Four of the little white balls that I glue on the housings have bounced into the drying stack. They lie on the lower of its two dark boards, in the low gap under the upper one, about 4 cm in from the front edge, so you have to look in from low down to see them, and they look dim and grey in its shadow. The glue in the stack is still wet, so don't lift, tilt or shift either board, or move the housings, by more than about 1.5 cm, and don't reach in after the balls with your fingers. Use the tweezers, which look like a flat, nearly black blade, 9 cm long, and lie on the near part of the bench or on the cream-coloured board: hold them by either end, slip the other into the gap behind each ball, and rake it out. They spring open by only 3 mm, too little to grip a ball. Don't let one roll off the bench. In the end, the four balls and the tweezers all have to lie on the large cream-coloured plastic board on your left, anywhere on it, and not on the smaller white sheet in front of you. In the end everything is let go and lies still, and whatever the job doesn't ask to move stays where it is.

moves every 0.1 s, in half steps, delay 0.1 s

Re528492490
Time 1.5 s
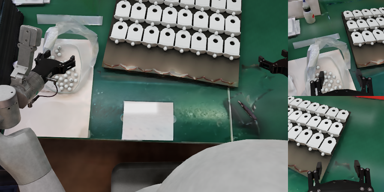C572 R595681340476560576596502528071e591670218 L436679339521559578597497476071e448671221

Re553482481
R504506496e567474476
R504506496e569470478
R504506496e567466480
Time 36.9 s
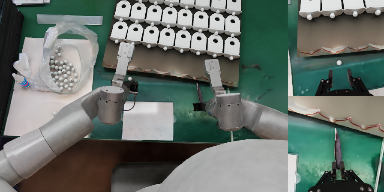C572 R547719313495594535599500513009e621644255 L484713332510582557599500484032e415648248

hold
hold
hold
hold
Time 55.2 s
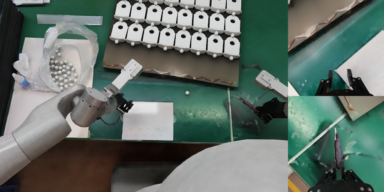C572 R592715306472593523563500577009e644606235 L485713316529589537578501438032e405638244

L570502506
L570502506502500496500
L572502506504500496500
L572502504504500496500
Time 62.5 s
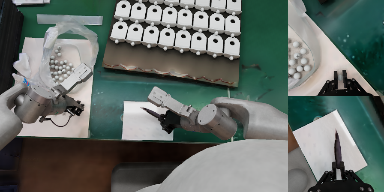C572 R512714299453585524546500589009e618640264 L442722313522594527578500437011e394620236

L498502496
hold
hold
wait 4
R478502497502496502492 L500500500500500500522
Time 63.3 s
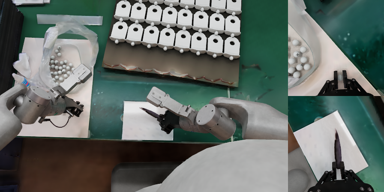C572 R511714299454585524546500589009e617641264 L442723312522594527578500437011e394620235

R458502496502496504492 L500500500500500500522
R438500493502494506492 L492480498500500500519
R431498492502494506492 L484458497
R429498492502494506492 L470444498
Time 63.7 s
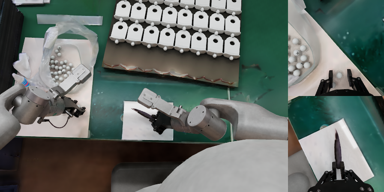C572 R503714298451584524543500590009e612643266 L441721311522594526578500437032e394618234

R429500492502494506492 L462444498
R429500492502492506492 L450452497
R429498492502492506492 L444460497
R429498492502494504492 L438466497
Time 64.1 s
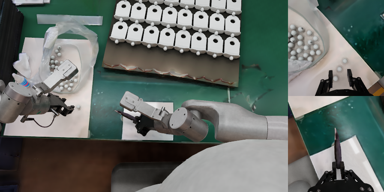C572 R489715297447582523539500592009e602647269 L433711310522594526578499437032e391610229

R430498494502494504492 L436468498
R429498492502494506492 L434470498
R429498492502494506492 L434470498
R429498492502492506492 L432470498
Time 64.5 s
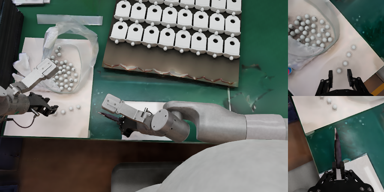C572 R477715296444580522537500593009e593650272 L423706308523594526577499437032e390605224

R429498492502492506492 L432470498
R430498494502494506492e444512501 L434470498
R429498492502494506492e442512497 L434470498
R429504490500494506492 L438472497
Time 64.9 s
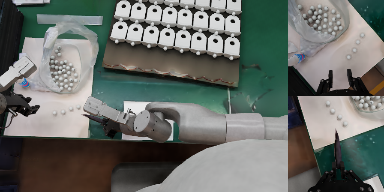C572 R464715295441578521532499595009e582652273 L410700307523594526577499437032e390600220

R433508492500494504492 L444474499
R458506494 L466484502
R466508496 L486492503
R468514498 L498496502
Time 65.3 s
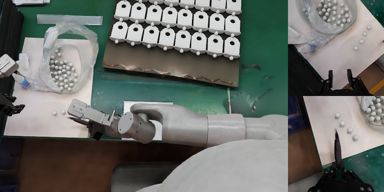C572 R452716293438576519529500596009e572653273 L400696306522594527578500437032e390598218

R466514494 L498498502
R474512495
R480510495
R484510497
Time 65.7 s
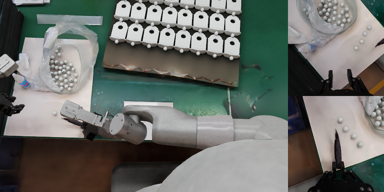C572 R447719293438576519529500596009e566653272 L400695306522594527578500437032e390598218

R484508497
R486508497
R488508497
R490508497
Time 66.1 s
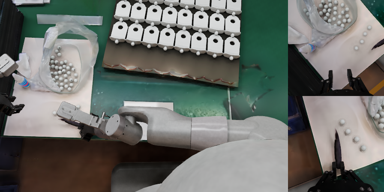C572 R444720293438576519529500596009e563653272 L400695306522594527578500437032e390598218

R490506499
R492504498
R496502498
hold
